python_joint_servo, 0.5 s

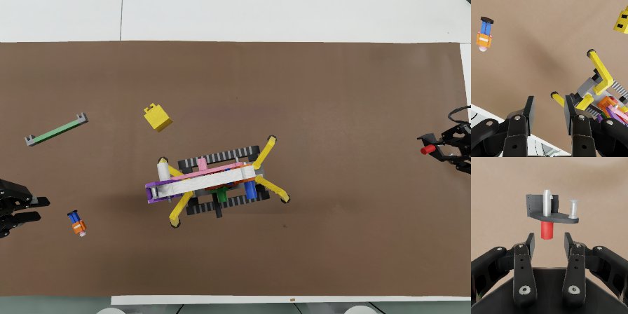R joints -12 9 -8 -122 9 135 43, 555 -580 83, 10 5 -99, -91 -39 -11, 44. L joints 6 -27 -1 -133 -21 105 -35, 416 392 261, 3 -32 -95, 76 -61 23, 35. Camera 462 0 748, 11 0 -99, 0 -100 0
right.servo_j([-0.204, 0.158, -0.143, -2.132, 0.153, 2.357, 0.744])
right.gripper.move(0.044)
left.servo_j([0.098, -0.479, -0.024, -2.327, -0.363, 1.838, -0.619])
left.gripper.move(0.035)

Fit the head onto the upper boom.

right.servo_j([-0.207, 0.218, -0.131, -2.147, 0.177, 2.438, 0.729])
left.servo_j([0.096, -0.474, -0.024, -2.323, -0.362, 1.833, -0.622])
left.gripper.move(0.036)
